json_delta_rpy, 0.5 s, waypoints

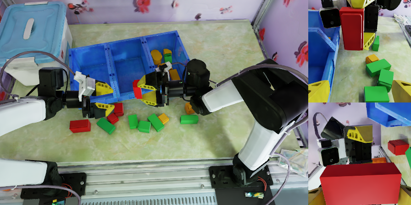R 258 10 149, 0 100 -5, -8 -5 -100, 63. L 242 113 133, 10 -97 -21, -99 -12 7, 61. Camera -106 -15 707, 50 -2 -87, -5 -100 0

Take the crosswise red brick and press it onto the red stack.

{"right": {"position": {"x": -6.4, "y": -2.1, "z": 12.6}, "rotation": {"roll": 2.3, "pitch": -3.6, "yaw": 1.6}, "grip": 0.23}, "left": {"position": {"x": 10.0, "y": -31.3, "z": 26.6}, "rotation": {"roll": -11.7, "pitch": -3.8, "yaw": -0.3}, "grip": 0.66}}
